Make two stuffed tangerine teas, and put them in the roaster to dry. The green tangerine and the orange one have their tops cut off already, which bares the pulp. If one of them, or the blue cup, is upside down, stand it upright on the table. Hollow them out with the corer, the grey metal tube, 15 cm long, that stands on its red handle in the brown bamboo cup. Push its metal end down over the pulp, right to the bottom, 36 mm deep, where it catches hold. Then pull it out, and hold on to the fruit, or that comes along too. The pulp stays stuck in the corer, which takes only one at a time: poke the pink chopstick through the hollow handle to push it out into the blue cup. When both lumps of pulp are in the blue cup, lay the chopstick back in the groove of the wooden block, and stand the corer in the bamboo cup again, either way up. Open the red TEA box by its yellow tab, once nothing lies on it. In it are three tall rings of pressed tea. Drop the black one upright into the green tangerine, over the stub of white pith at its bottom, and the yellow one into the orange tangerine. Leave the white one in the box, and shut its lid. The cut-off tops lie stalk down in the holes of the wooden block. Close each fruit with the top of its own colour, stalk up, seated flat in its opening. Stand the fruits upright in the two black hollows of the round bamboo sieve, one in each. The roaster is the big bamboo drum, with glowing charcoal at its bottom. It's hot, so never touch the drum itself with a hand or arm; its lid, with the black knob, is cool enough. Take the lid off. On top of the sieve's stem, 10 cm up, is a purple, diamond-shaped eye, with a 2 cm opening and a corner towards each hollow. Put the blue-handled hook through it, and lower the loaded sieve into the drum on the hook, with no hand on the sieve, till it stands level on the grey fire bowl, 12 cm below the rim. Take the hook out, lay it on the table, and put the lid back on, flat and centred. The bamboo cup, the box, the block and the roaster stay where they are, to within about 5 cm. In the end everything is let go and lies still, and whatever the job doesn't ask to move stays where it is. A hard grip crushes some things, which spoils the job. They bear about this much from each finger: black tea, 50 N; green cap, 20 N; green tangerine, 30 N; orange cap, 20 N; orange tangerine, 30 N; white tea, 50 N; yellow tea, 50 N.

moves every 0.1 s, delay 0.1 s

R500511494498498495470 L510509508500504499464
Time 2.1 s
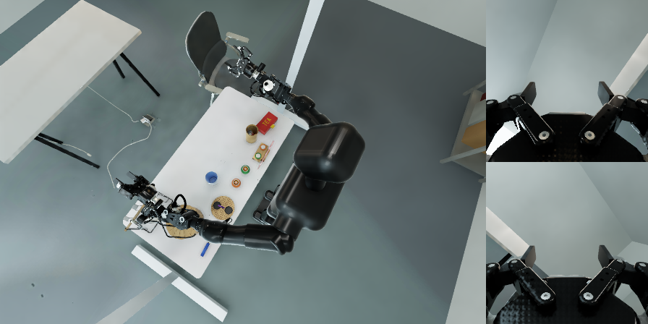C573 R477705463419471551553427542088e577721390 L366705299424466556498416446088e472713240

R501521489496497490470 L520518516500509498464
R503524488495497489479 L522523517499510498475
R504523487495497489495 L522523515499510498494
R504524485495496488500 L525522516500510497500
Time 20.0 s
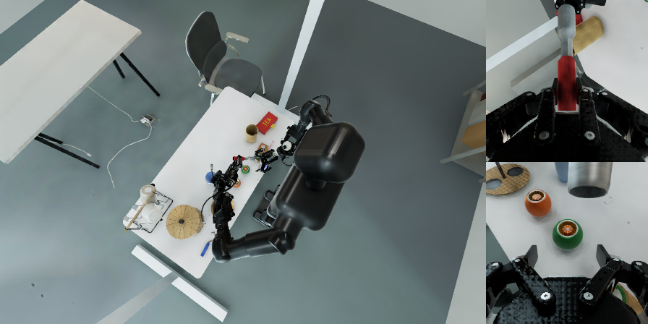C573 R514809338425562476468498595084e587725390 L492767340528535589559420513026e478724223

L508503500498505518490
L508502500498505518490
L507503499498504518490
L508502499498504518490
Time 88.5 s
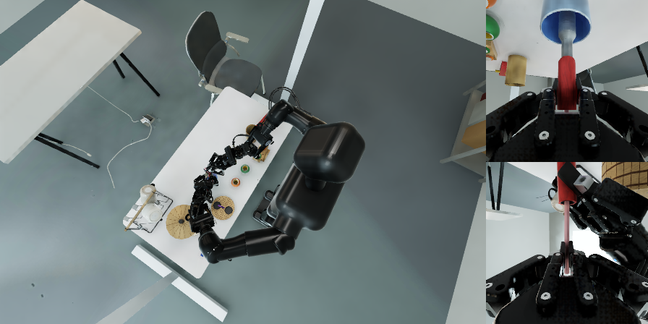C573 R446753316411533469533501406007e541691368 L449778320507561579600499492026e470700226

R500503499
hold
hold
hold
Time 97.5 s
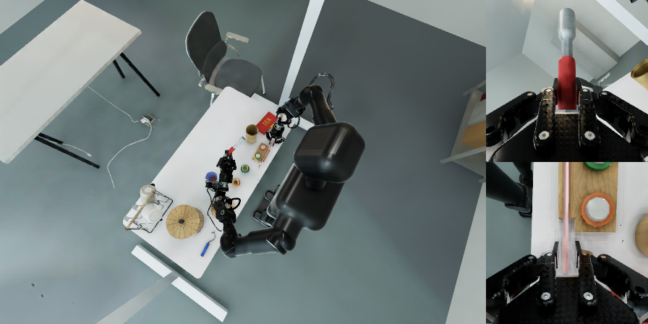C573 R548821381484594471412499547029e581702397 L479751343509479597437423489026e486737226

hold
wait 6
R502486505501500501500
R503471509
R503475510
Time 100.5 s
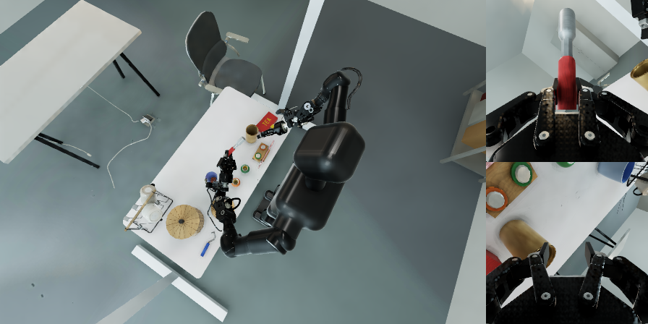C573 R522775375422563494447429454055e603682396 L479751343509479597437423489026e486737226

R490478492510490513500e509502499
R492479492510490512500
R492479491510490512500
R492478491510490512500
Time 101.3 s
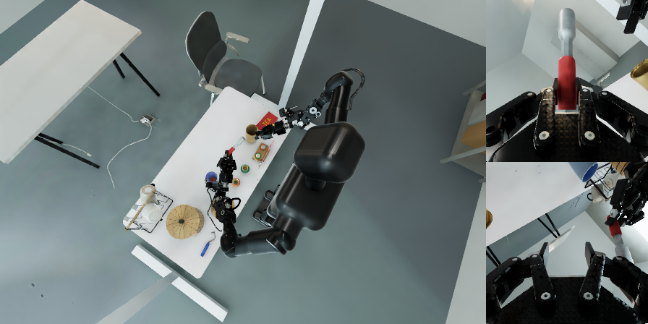C573 R513756368408534483491438422055e605682396 L479751343509479597437423489026e486737226

R493479490511490512500e509506500
R495482494511492512500
R495481492511491512500
R494480489511490512500
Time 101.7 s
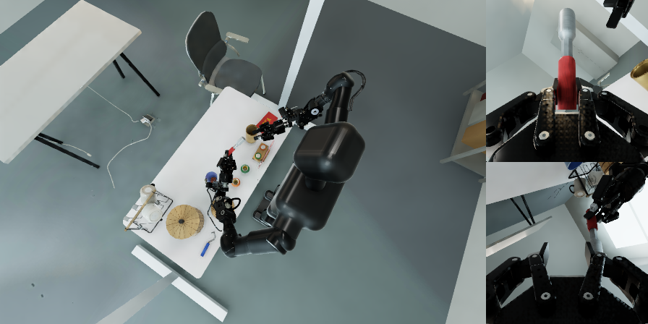C573 R510747363406521474513452413055e607683396 L479751343509479597437423489026e486737226

R495487494506494508500
R496490495505495507500e506507500
R497488493507494508500e508508500
R499492496506496506500
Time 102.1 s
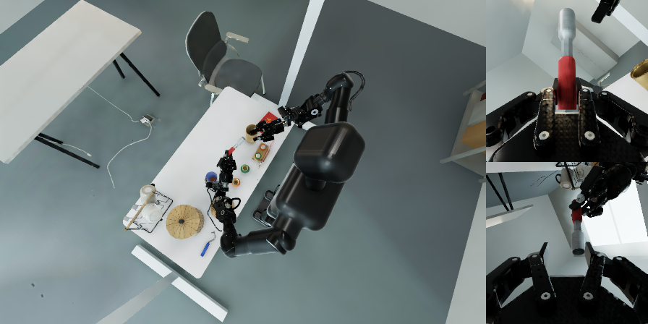C573 R508739359407511466528465411055e607684396 L479751343509479597437423489026e486737226

R499496499504498503500
R499495498503497503500
R498493497504497504500
R498493496504497505500e505506500
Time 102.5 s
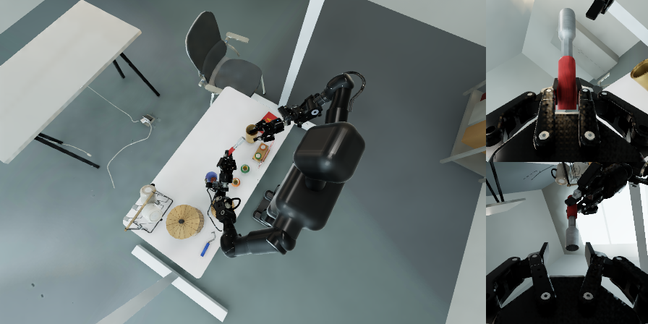C573 R508736358408508462535473410055e608686396 L479751343509479597437423489026e486737226

R498494496504497505500e506508500
R500499499503498503500
R500497498503497503500
R500497498502498502500
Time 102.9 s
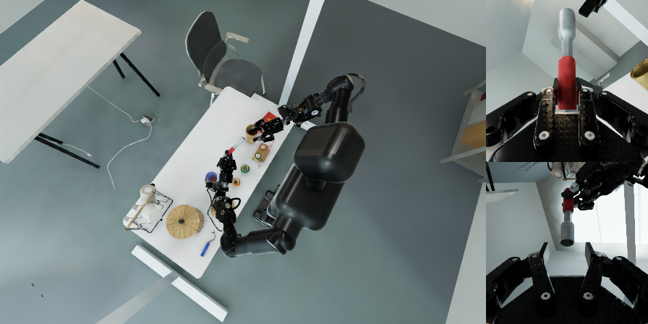C573 R507734357409504459540479410055e609687396 L479751343509479597437423489026e486737226

R499499499
hold
hold
hold
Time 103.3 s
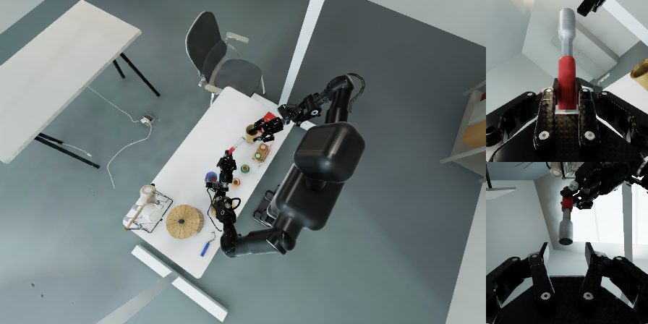C573 R507733356409504458540481411055e608687396 L479751343509479597437423489026e486737226

R490501495
R482502493
R486501493500498500500
R489501494
R488501494e496513502
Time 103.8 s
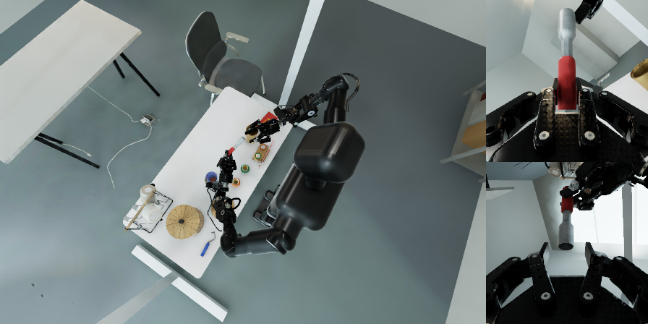C573 R502734354410504457541481411055e604689397 L479751343509479597437423489026e486737226

R488501494e497515501
R492505496
R496504497
R496502497
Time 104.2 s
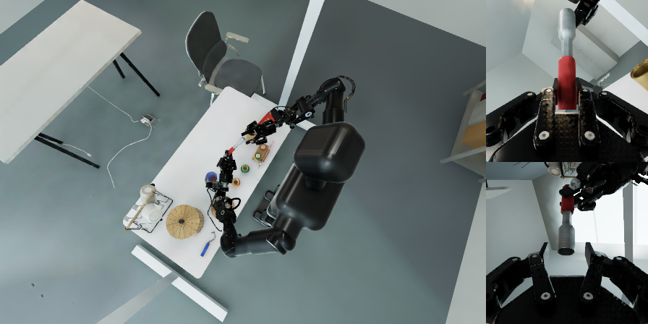C573 R497734352410503457542481411055e602693398 L479751343509479597437423489026e486737226

R494502498
R493501497e499510500
R495501498e502511500
R498504499
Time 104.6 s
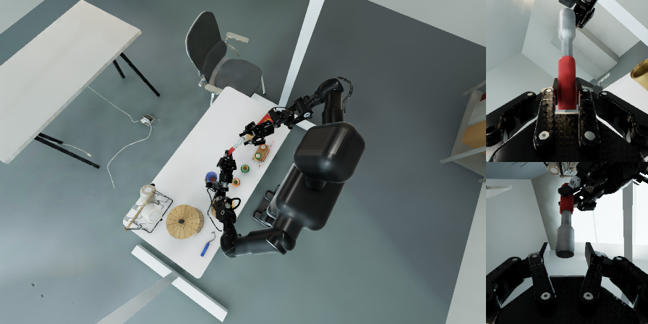C573 R495733351410503457542481411055e601694398 L479751343509479597437423489026e486737226

R497504499
R498501499500500500460
R499501500500500500460
R500501501500500500467
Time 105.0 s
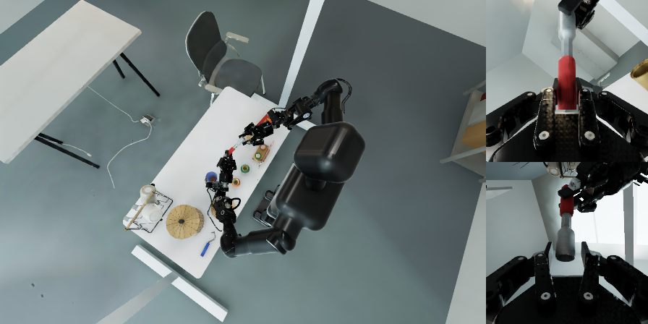C573 R494734351410503457542481411036e601696398 L479751343509479597437423489026e486737226

R500501500500500500484
R500501500500500500484
R500501500500500500484
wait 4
L500500500500500500524
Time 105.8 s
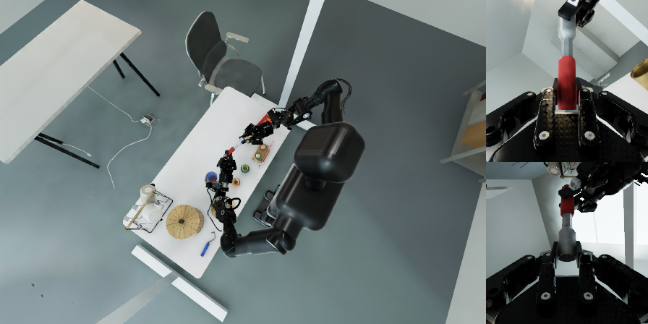C573 R494734351410503457542481411028e601696398 L479751343509479597437423489026e486737226

L500500500500500500524
L500500500500500500518
hold
hold
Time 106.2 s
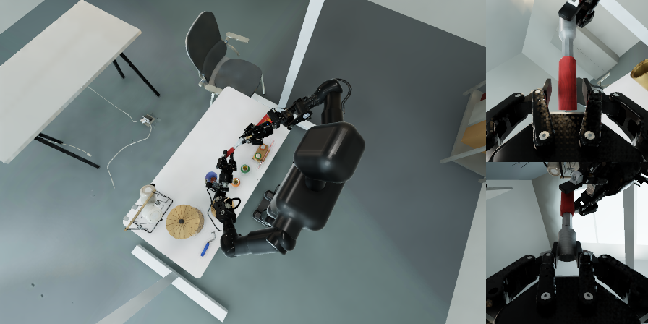C573 R494734351410503457542481411028e601696398 L479751343509479597437423489048e486737225

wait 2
R507499504 L499503485
R514499508 L498506470
R510500507 L495507477
R507506516504502493490 L487497483
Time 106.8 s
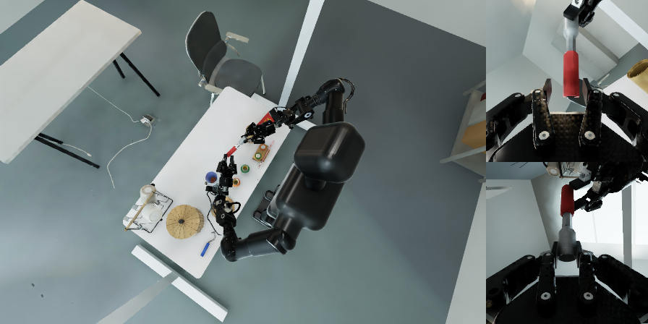C573 R497734352410503457542481411028e604694398 L479752337510478597437423489048e486736221

R508511525508501488490 L481484484
R506509531510502488490 L474476487
R503508530509502488490 L475472494
R502505523507502491490 L479473498
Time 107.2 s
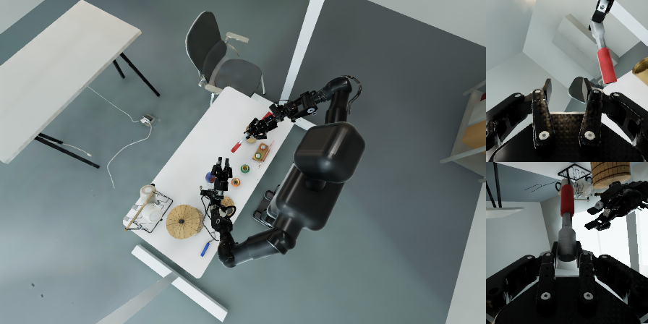C573 R501740362412526459537483409028e609689396 L470744332509479597436424489048e483730217

R503506526508502490490 L482471498
R506509530510502486490 L482468497
R502502523507501492490 L487478497
R502501522507501492490 L491486498
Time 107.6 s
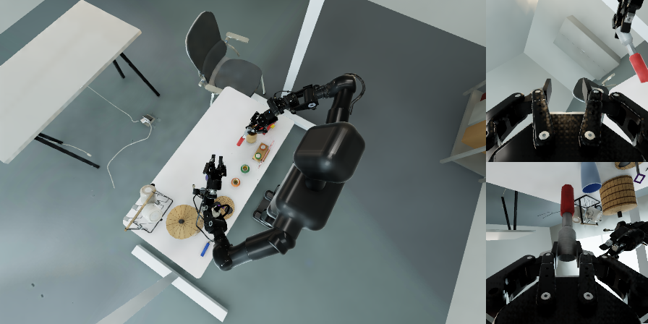C573 R503744371417542464533487407028e611685395 L465734332509478597436424489048e480724215

R507509528510502486490 L493488499
R507507533511502485490 L493491499
R507506532511502485490 L496496499
R507505531511502485490 L498500499
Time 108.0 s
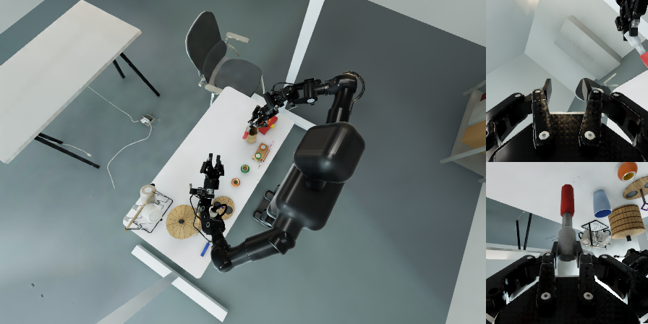C573 R507749382428563473529492405028e611684395 L463731331510479597437423489048e479721215

R507505529510502485490e489501503 L498500499
R505515523508502489490e488505503 L498500500
R504529515505502492490 L498500500
R504526508503501494490 Le503505499
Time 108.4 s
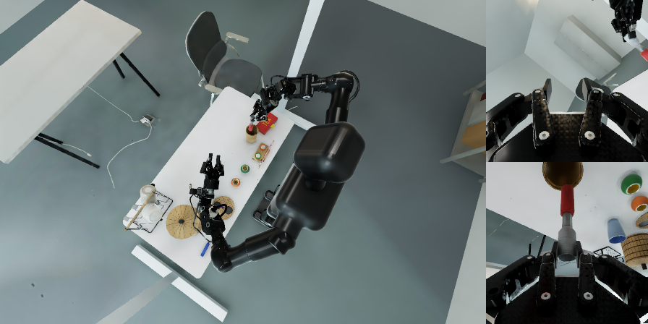C573 R510756394441580485525500403028e606684396 L463730331509479597437423489048e479721215

R501525502 Le503505499
R500532500 L500503500
R502534499
R502533499
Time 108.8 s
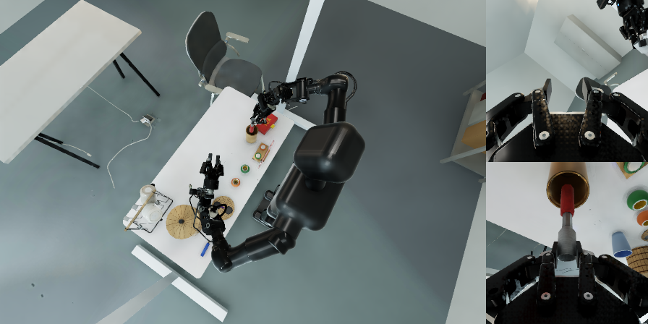C573 R510766395443581486525501403028e603687397 L463731331509479597437423489048e480722214

R501534499
R502530499
R501525499
R500521499
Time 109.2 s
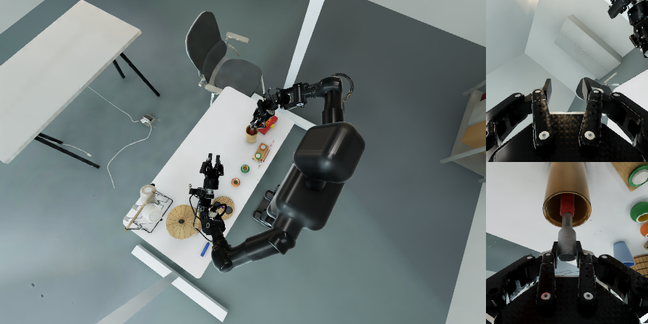C573 R510777395443581486525501403028e600691398 L463730331509479597437423489048e480722215

R501519499
R500515499
R500511500
R500509500
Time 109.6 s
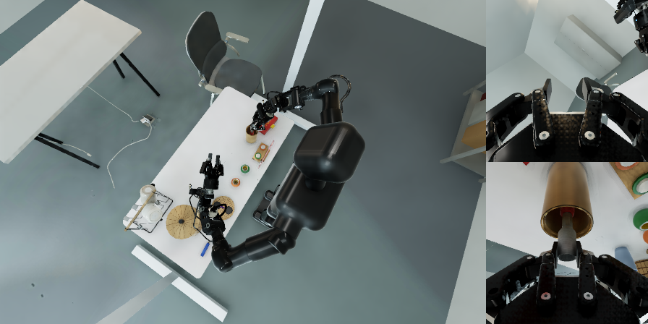C573 R510784395443581486525500403028e597694398 L463730331509479597437423489048e480722214

R501508500
R501508500
R500508500
R500507500
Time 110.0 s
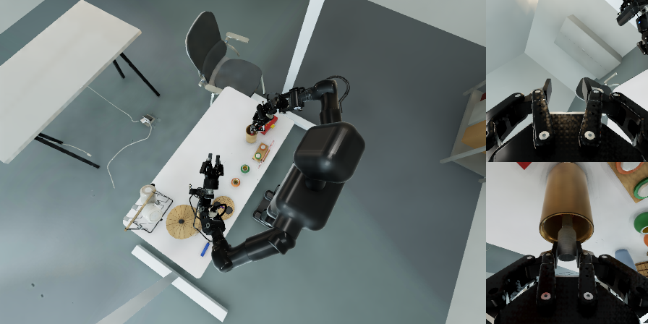C573 R510787395443581486525500403028e596696398 L463730331509479597437423489048e480722214

R500505500
R500504500 Le503505499
R500503500500500500519 Le503505499
R500502500500500500519
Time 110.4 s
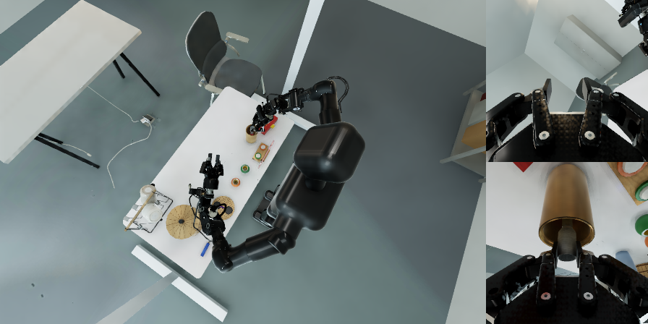C573 R510789394443581486525500403029e596697398 L462730331509479597437423489048e480723214

R500501500500500500515
hold
hold
hold
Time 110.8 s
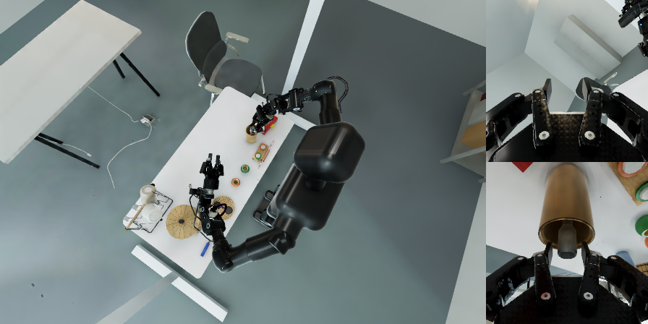C573 R510789394443581486525500403045e595697398 L462730331509479597437423489048e480724214

hold
hold
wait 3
R506485502
R511470503
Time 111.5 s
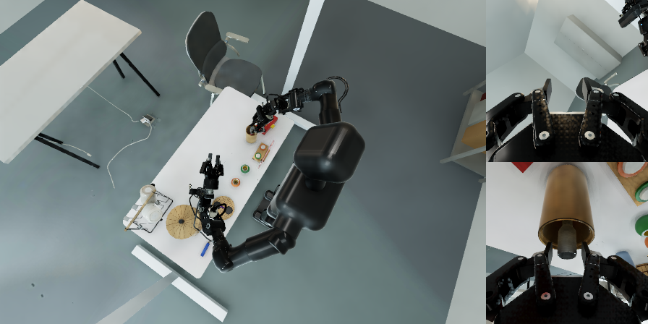C573 R511789394444581485525500403045e597697398 L462730331509479597437423489048e480724214

R520476508500507501500
R528490511499513501500
R534507511498516500500
R532516512499518500500
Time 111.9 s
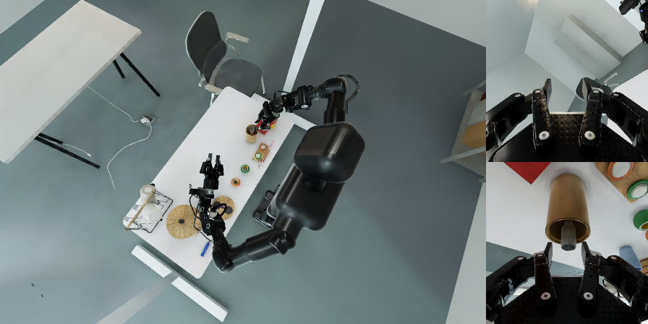C573 R519782397441580492514500401045e605691397 L462730331509479597437423489048e480724214

R522514507499512499500
R521515506499511499500
R523519510499515500500
R520516505499511499500
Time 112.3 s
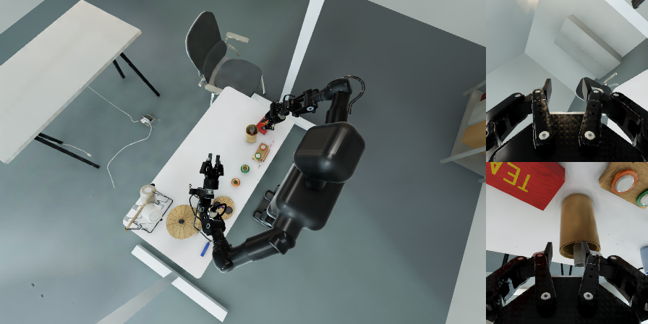C573 R529788401440580503493499400045e611692396 L462730331509479597437423489048e480724214

R519516505499511499500
R522519509499515500500
R519516505499511499500
R518516503500511499500
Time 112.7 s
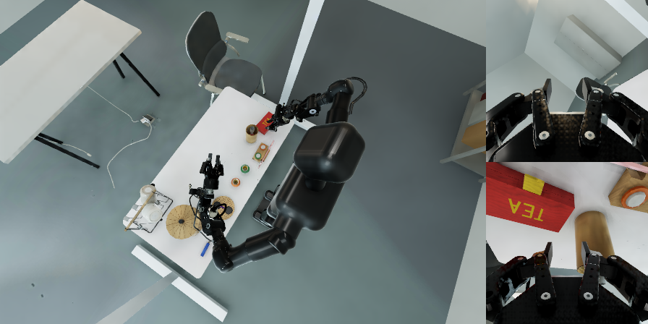C573 R537795405442581514475498403045e612693396 L462730331509479597437423489048e480724214

R522520507500515500500
R518516502499510499500
R516514502499509499500
R515514505500512500500
